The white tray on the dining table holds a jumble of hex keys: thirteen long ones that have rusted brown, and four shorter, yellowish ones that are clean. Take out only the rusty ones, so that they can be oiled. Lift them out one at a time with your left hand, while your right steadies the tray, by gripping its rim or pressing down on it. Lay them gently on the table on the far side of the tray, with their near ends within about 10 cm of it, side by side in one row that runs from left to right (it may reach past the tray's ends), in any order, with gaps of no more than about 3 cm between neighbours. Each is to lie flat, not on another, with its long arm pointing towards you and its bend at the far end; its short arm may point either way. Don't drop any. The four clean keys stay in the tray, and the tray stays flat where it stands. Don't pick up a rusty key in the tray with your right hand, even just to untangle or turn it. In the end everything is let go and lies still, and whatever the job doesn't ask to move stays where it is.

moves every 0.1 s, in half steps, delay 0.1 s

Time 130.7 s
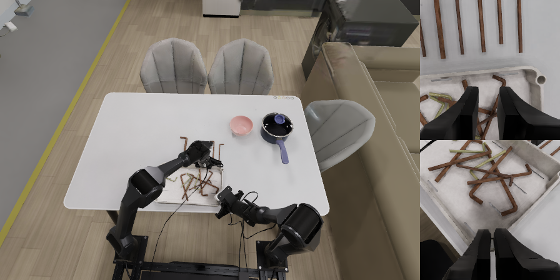C555 R507750336453572550573500569002 L491745375509598519598494481019

L461504445486512504500
L461504445486510504500
L455506437485512505500
L446510426481514507500
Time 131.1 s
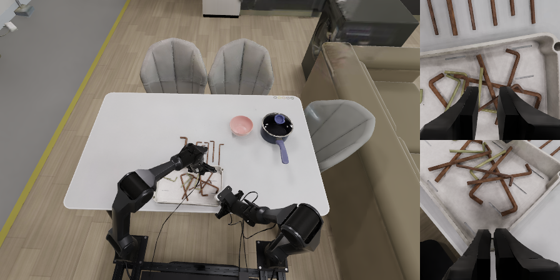C555 R507750336453572550573500569002 L484743367508599514596496473019

L458510443485512505500
L457514441483512506500
L453518432481512507500
L447520423479514508500
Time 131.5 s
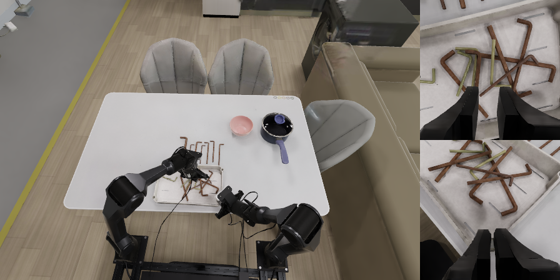C555 R507750336453572550573500569002 L476742358507599509594496466019

L459520440481510507500
L467532449485506505500
L473542455485502505500
L474548455485502505500
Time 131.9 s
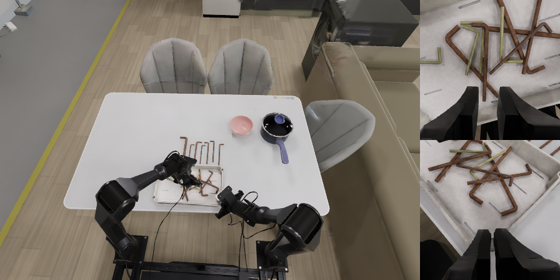C555 R507750336453572550573500569002 L469743351506600505592497460019

L478544462486502504500
L485536467488500503500
L491536476488498503500
L495536480488498503500
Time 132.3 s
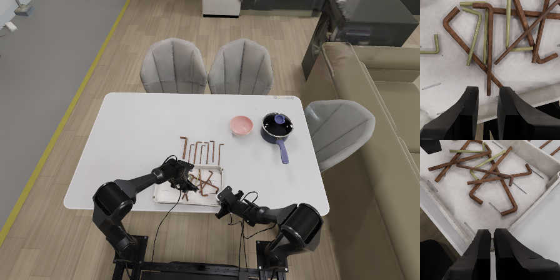C555 R507750336453572550573500569002 L466747347505600503591496459019

L495538480488498503500
L495540480486498504500
L492544479485498505500
L492546479486498507500
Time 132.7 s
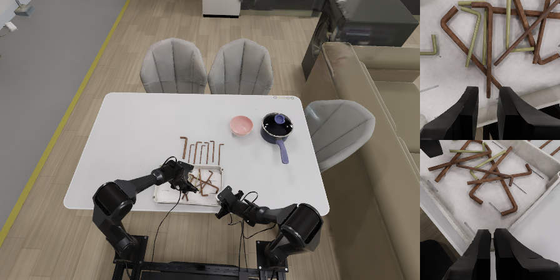C555 R507750336453572550573500569002 L466748347507600504591496458019

L492542479486498507500
L494536478486496507500
L494532478486496507500
L494530478486498507500
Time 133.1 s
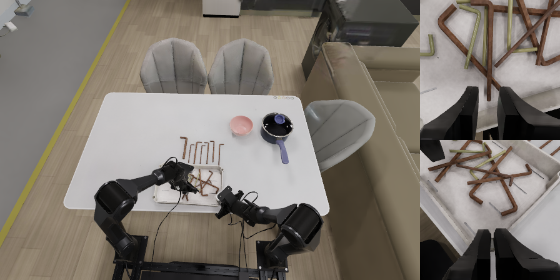C555 R507750336453572550573500569002 L466750347507600504591496458019

L492530479487498506500
L492528479487498506500
L494522483489498505500
L496514486493498503500
L498506490
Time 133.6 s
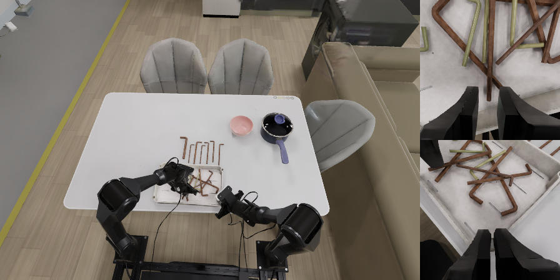C555 R507750336453572550573500569002 L466753346505600500591496459019

L497502495
L498500496
hold
L499508498
L500516496
L500520496
L502514499
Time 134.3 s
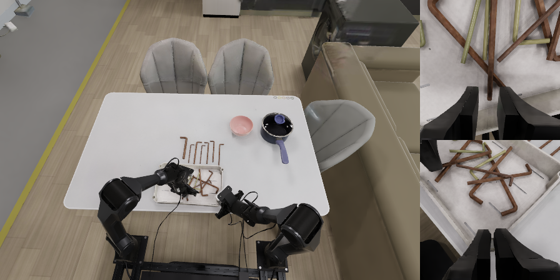C555 R507750336453572550573500569002 L465755344503600498591496460019

L505512502
L505514502
L504516500
L504514500
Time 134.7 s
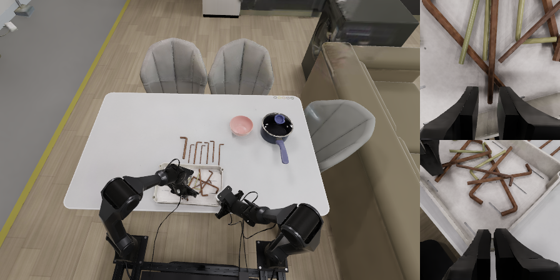C555 R507750336453572550573500569002 L465758344503600498591496460019

L505512502
L505506502
L505504502
L504504503
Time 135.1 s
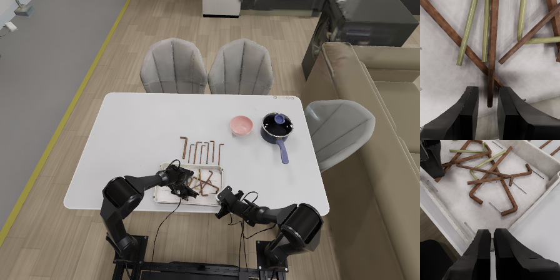C555 R507750336453572550573500569002 L465759344503600498591496460019

L503504501
L503504501
L503504501
L503502501
hold
L503502501499500498481
L503502501499500498481
L498502501498500501493
L496502502
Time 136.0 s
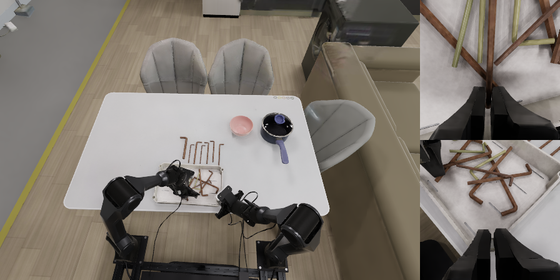C555 R507750336453572550573500569002 L466759344505600498591495460005

L496502502
L496502500
L496502500
hold
L496492502
L498482501
L499464503
L499448503
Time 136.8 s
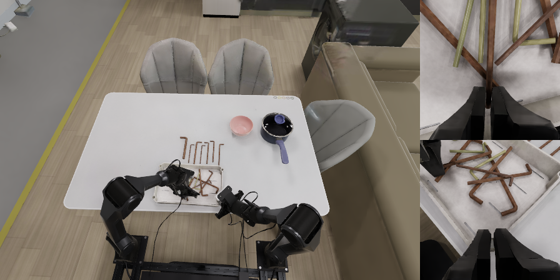C555 R507750336453572550573500569002 L466759344504600497591495460005

L502436504
L503426507
L505442506505500497496
L503460505505498497496
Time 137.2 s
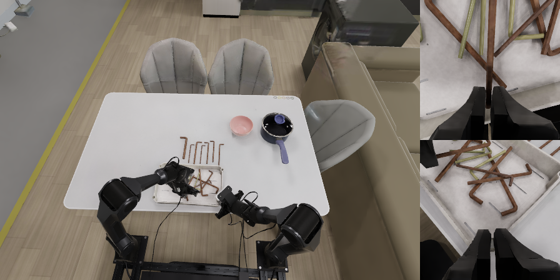C555 R507750336453572550573500569002 L466752343503600495591495459005

L503474505505498497496
L503478507505498497496
L503478507505500497496
L503478507505500497496
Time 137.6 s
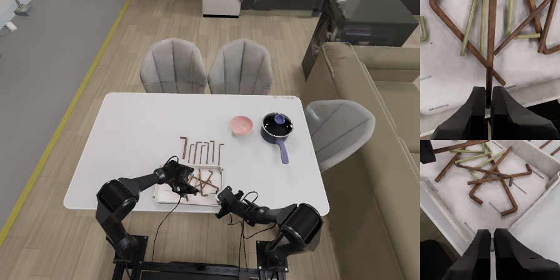C555 R507750336453572550573500569002 L466750343503600496591495460005

L503482505
L502490504
L501496502
hold
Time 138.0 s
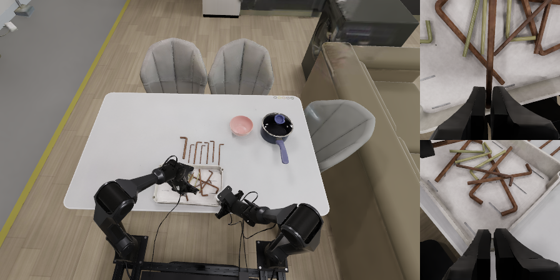C555 R507750336453572550573500569002 L466748344504600498591495460005

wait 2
L495488527500496500496
L490476553500494500496
L489480547
L483494554499494503496
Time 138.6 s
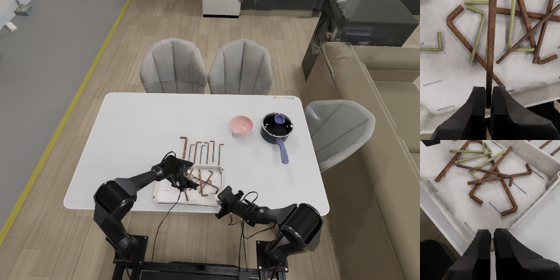C555 R507750336453572550573500569002 L466745349506600499593495463005

L479506563497490504496
L478510576497486504496
L476510582498484505496
L477508584498484505496
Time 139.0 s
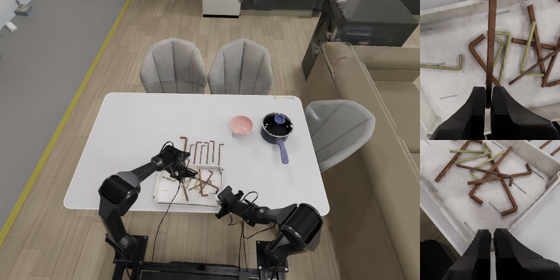C555 R507750336453572550573500569002 L463744361505600499595495470005

L478506581500484504496
L476504582499482503496
L476502582499482503496
L478502581499482503496
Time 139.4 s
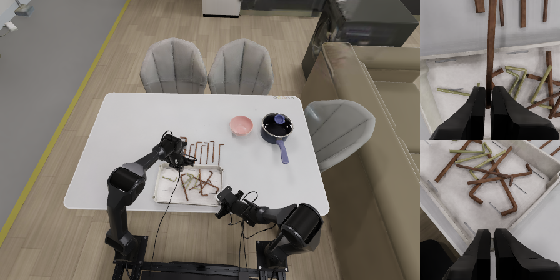C555 R507750336453572550573500569002 L460746375503600499598497479005

L477506579503482501496
L479510578504484500496
L479510574506484499496
L486504546504490500496
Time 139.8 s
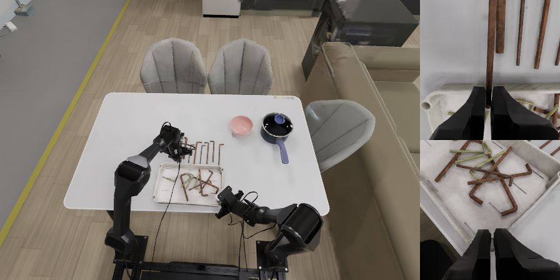C555 R507750336453572550573500569002 L457748388502600500599498489005

L490512527503494501496
L494520516499498503496
L496524515
L496520515500498500496
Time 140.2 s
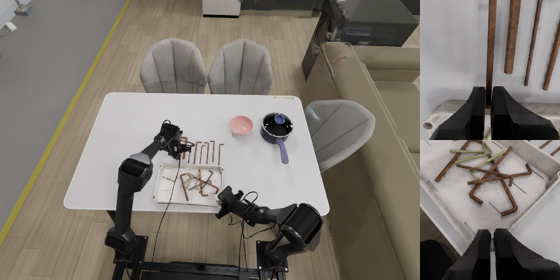C555 R507750336453572550573500569002 L455753393501600499600499492005

L495510513
L497504512
L501502511
L502502510
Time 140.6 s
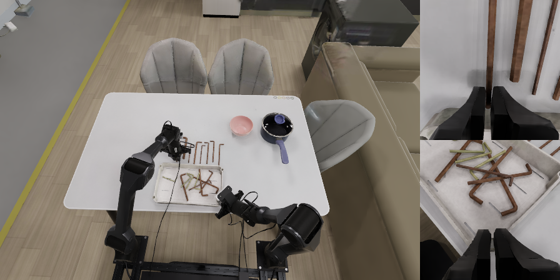C555 R507750336453572550573500569002 L454757393500600497600500493005

L502504508
L501506506
L500504504
hold
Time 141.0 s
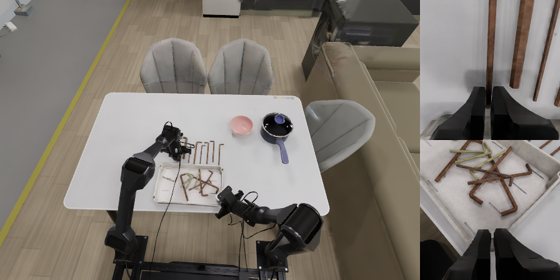C555 R507750336453572550573500569002 L455759394500600498600500493005

L501496502
L501492502
L501492502
L501492502
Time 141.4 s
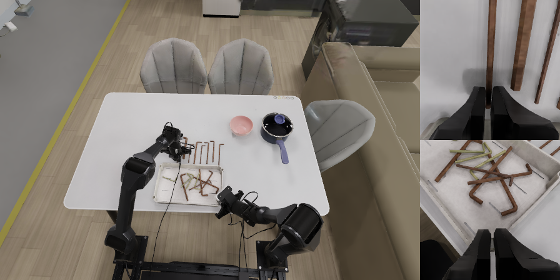C555 R507750336453572550573500569002 L454760394500600498600500493005

L501490502
L501488502
L501490502
L501494502
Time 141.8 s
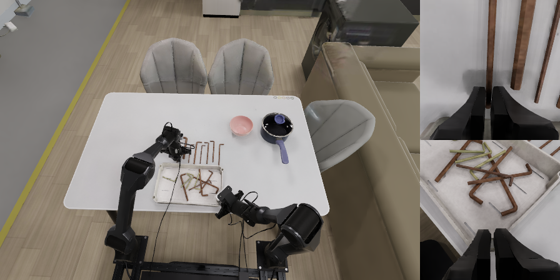C555 R507750336453572550573500569002 L454760394500600499600500493005

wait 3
L498508501
L497514504
L496516502
L496516502
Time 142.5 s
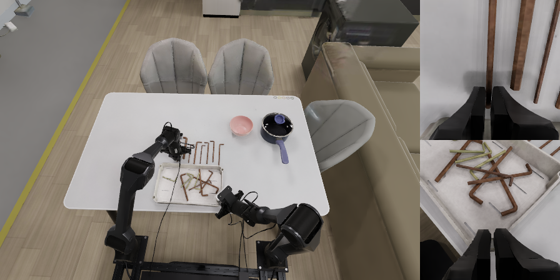C555 R507750336453572550573500569002 L454759395501600500600499493005

L497516499
L497514499
L499514498497502504514
L498514496497502504509
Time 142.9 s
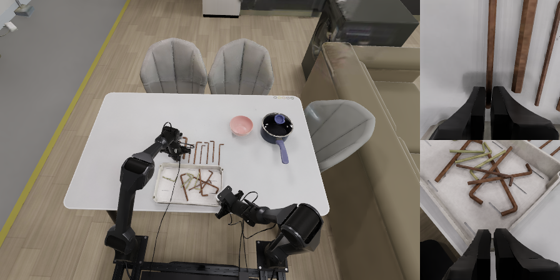C555 R507750336453572550573500569002 L454760395501600500600499494007

L498514496496502502505
L499510498
L499506498
hold
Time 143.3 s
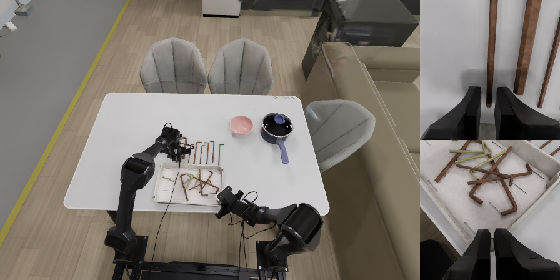C555 R507750336453572550573500569002 L454761395500600499600500494014

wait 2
L502466499502500499506
L502428499504502500506
L513412476504516500500
L526404457505530497500
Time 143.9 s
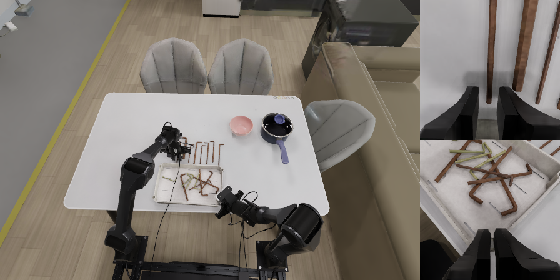C555 R507750336453572550573500569002 L454757395500600500600500493019

L536428441504542498500
L539458433500548500500
L537480432498548501500
L535488433500548500500
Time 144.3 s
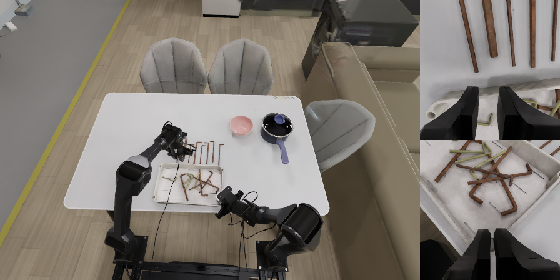C555 R507750336453572550573500569002 L459747387501600501596500471019

L536490435502548499500
L540492439503548496500
L541494441505550496500
L540496439505550496500
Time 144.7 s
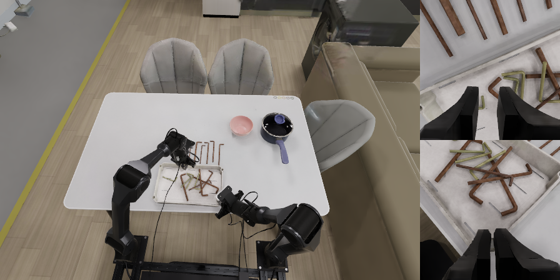C555 R507750336453572550573500569002 L464746376500600500584500445019

L542496438505548496500
L542498438505548496500
L541500437503548496500
L541502437503548496500
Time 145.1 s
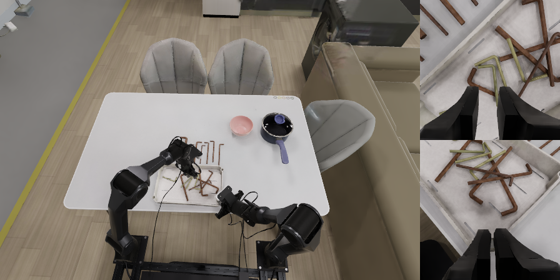C555 R507750336453572550573500569002 L470745366502600502565500424019

L531502457503532496500
L527512463503522496500
L522522467500516496500
L522526467501514497500
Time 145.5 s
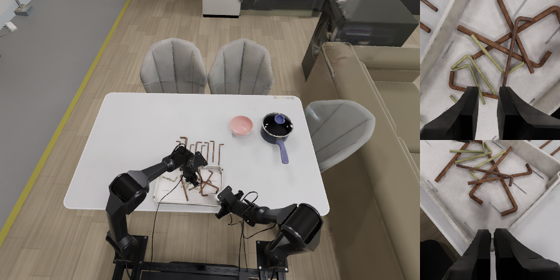C555 R507750336453572550573500569002 L474746359503600503549501413019

L521524470501514497500
L517516479501508497500
L509516487
L506518493
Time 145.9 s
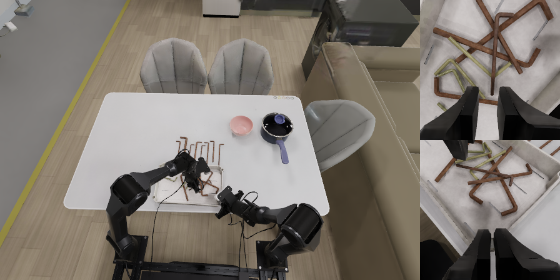C555 R507750336453572550573500569002 L476749355503600503543501410019

L505522496
L506524495
L506526493
L503528492
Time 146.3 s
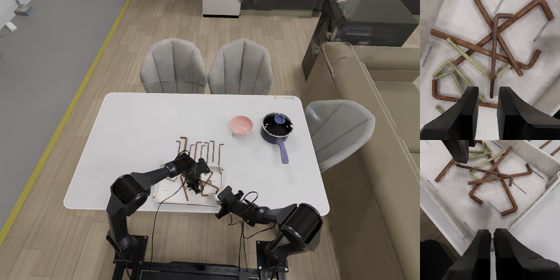C555 R507750336453572550573500569002 L476750355504600504543502410019

L501524493
L502520495
L504516494
L502514495
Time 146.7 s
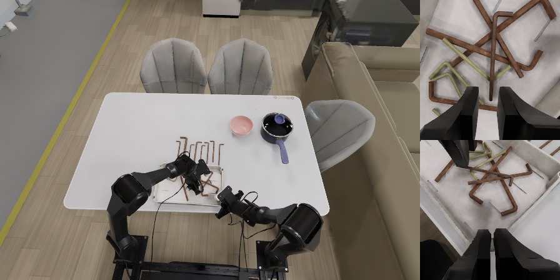C555 R507750336453572550573500569002 L476752355504600504543502410019

L502514495
L502514495
L502512495
L502506495
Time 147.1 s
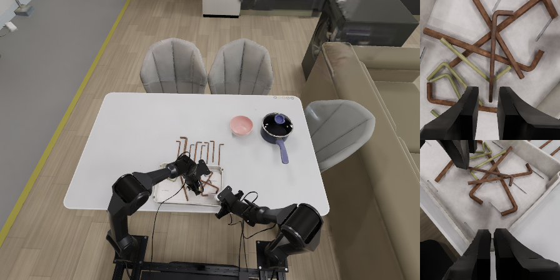C555 R507750336453572550573500569002 L476753355504600504542502409019

L503502496
hold
hold
hold
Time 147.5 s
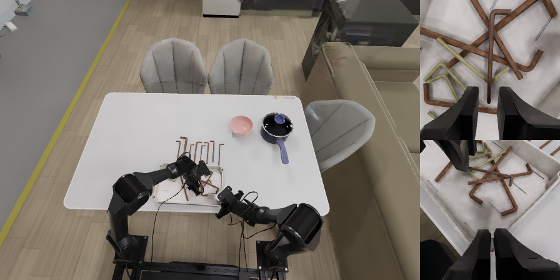C555 R507750336453572550573500569002 L477753354504600503542501409019

hold
L501510502
L503516501
L503520501499500498500
L502514499
L502512499
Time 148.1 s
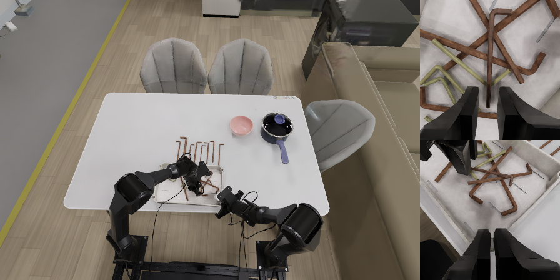C555 R507750336453572550573500569002 L477756354505600503543501410019

L501512502
L501514502
L501512502501500497500
L501512502
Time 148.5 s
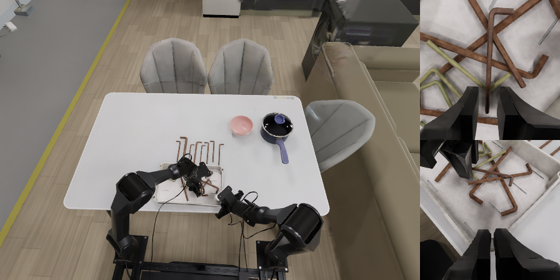C555 R507750336453572550573500569002 L477758354505600503543500410019

L501506502
L499504503
L499504503
L498504501
L498504501
L499504503
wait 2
L498502501500500500481
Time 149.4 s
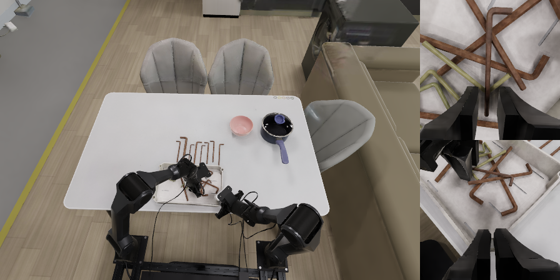C555 R507750336453572550573500569002 L478759354506600503543500410019

L500502500500500500481
L498502501500500500493
hold
hold
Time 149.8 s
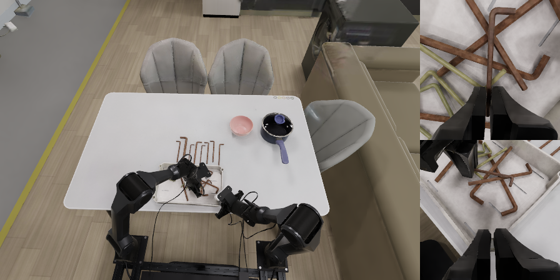C555 R507750336453572550573500569002 L478759354506600503543500410004

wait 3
L499492498
L499482498
L499466498
L499450498
L500436500
L504426505
L504442505
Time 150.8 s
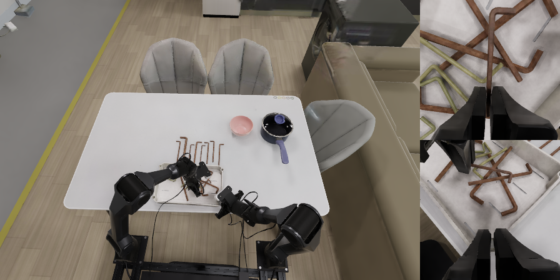C555 R507750336453572550573500569002 L477755353505600502542500409004

L504460505
L503472505
L503476505
L503476505
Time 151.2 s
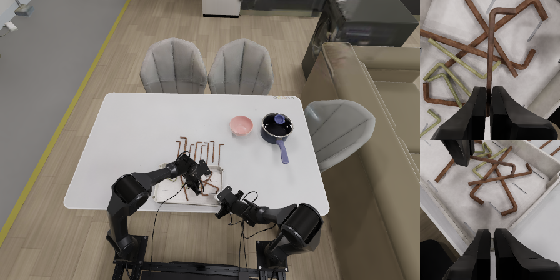C555 R507750336453572550573500569002 L477751353505600502542499409004

L503478505
L503482505
L502488504
L499494503
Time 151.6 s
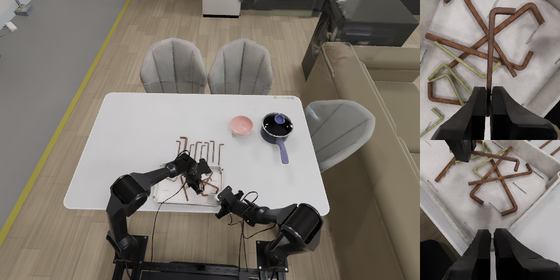C555 R507750336453572550573500569002 L478749354506600503542500409004

hold
hold
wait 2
L482494524500492500497
L467486547498484501497
